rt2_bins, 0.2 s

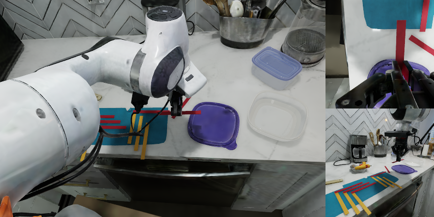R 411 -62 110, 1 0 -100, 98 20 1, 11. Camera 27 -191 702, 53 25 -81, 26 -96 -12

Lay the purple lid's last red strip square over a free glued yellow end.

0 128 128 128 128 128 128 255
